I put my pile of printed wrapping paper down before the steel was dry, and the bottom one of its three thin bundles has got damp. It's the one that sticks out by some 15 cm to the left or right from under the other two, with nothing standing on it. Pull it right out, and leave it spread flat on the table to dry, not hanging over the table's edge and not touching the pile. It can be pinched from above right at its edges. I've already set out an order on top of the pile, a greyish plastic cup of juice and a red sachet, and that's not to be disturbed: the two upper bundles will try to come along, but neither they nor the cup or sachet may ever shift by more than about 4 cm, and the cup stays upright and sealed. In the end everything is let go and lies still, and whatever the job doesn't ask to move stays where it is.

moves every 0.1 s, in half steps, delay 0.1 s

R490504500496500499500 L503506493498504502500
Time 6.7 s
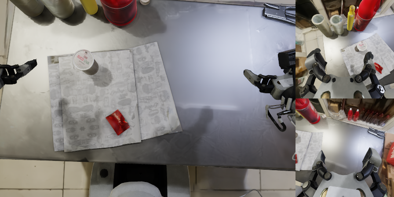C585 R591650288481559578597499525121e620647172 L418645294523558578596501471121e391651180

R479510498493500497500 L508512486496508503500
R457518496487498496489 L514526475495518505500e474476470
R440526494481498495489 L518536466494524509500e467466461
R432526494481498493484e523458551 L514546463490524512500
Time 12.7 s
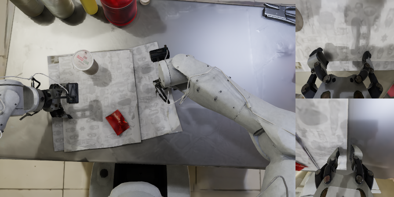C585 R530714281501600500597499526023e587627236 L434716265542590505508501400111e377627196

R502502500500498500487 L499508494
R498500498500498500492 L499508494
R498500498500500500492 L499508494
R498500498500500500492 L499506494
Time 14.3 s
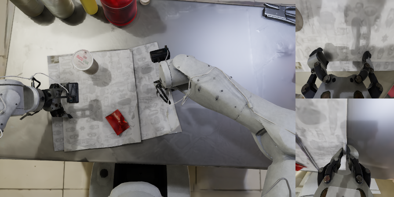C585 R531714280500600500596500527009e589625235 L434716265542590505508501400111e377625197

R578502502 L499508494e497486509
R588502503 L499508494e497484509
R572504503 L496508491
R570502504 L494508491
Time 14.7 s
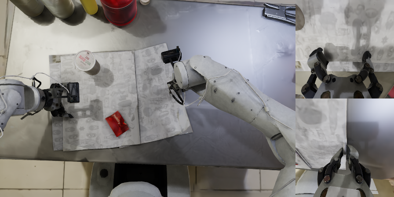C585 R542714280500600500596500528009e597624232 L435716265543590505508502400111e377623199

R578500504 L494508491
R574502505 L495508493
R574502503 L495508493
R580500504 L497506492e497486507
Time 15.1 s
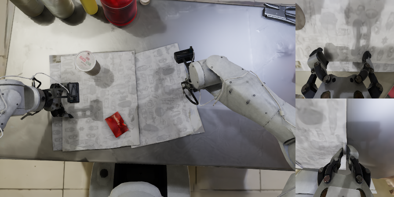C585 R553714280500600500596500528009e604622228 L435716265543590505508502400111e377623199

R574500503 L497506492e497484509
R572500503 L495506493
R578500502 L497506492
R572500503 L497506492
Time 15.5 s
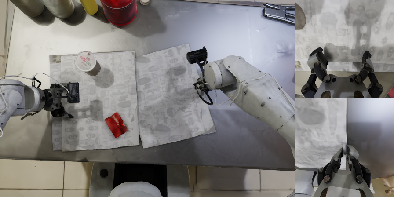C585 R566714280500600500596500528009e610621224 L435716265542590505508502400111e377621200

R565500503 L497506492
R562500503 L497506492
R562500503 L497506492e499488506
R551500503 L497506492e497486507
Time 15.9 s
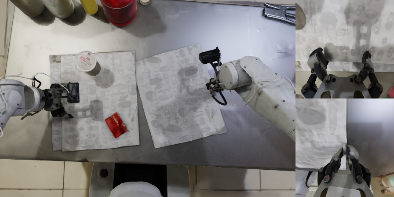C585 R577714279500600500596500528009e614619220 L435716265543590505508502400111e377621200

R535498504 L497506492
R531500505 L497500492
R531500503 L497496492
R533500502 L497494494
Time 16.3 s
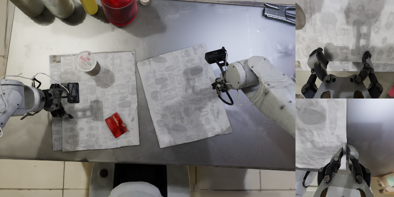C585 R581714279500600500596500527009e616619218 L434716265542591505508501400111e376619201

R529498503 L502492498
R527498503 L502490500
R527500503 L505488503
R527500503 L505488503e497484507
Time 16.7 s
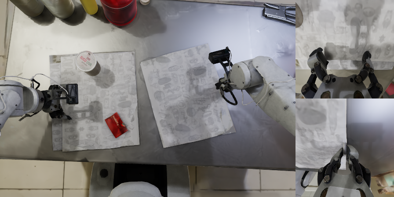C585 R585714279500600500596500527009e617619217 L433715264541591503508500400111e376618200

R525500502 L505488503e497482507
R521500502 L503492504
R517498503 L505494503
R515498503 L507496503
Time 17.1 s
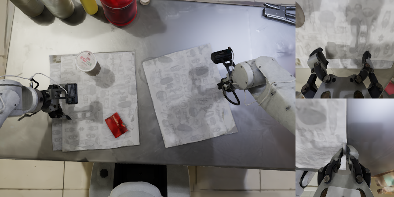C585 R586714279500600500596500527009e617618216 L433715264541591504508500400111e376616201

R513498502 L505496503
R513500502 L505496503
R513500502 L505496503
R508500501 L502496502
R506500501
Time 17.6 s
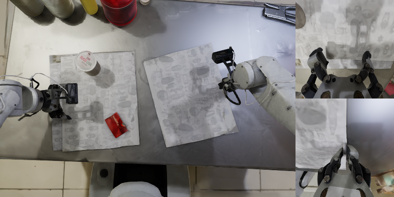C585 R587714280501600500596499527009e617618216 L434714264542591504508500400111e376616201

R504500501
hold
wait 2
R500498500500500500532 L500492500
R500498500500500500532 L500482500
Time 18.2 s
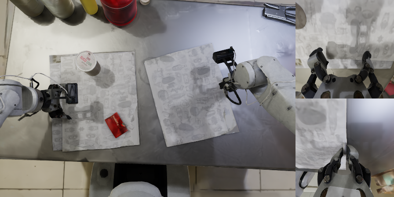C585 R588714280501600500596499526015e618618216 L434713264542591504508500400111e375615201

R500482500500500500538 L498462500
R500464500500500500520 L494448501
R505432503500500502540 L486432502502500500507
R509408504500500502533 L480424502502500500507
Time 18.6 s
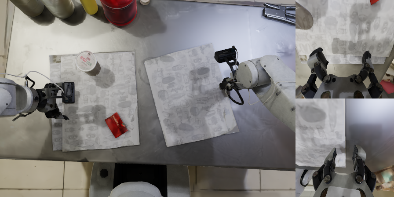C585 R589707279501600499597499526064e619615214 L433704263542591503508500400113e373611198

R519398507502500502540 L472422501502500500508
R523398506504498501537 L467424500
R525416506502500502528 L470442501
R521434506502500502513 L476458502
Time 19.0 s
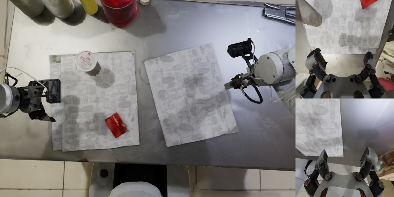C585 R594688279501600499596499526117e623609211 L427689263542590504508501400120e371605193

R511466504 L488480500
R501486504e502486500 L496494501
R496498501e498490502
hold
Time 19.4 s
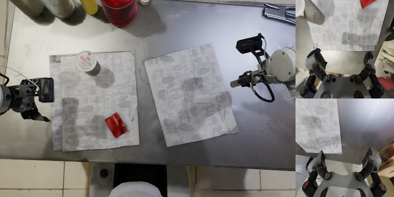C585 R596684280501600500597499526120e624607209 L425686263542590504508501400120e371604191

R496500499
R496500501
hold
hold
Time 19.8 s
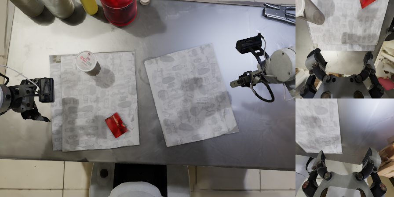C585 R596684280501600500596499526120e624606209 L425686263542591504508501400120e371604191

hold
hold
hold
hold
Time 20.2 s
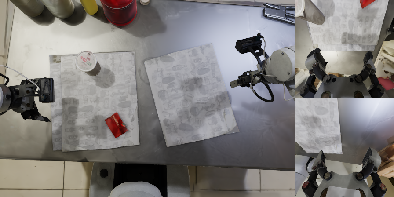C585 R596684280501600500596499526120e624606210 L425686263542591504508501400120e371604191

hold
hold
hold
hold
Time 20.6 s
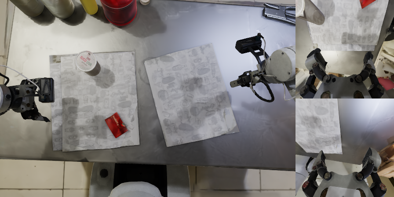C585 R596684280501600500596499526120e624606210 L425686263542591504508501400120e371604191

hold
hold
hold
hold
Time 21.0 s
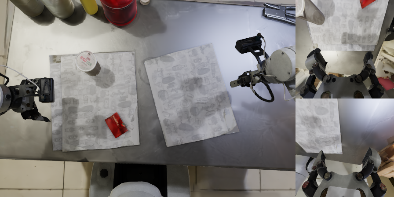C585 R596684280501600500596499526120e624606210 L425686263542591504508501400120e371604191

done
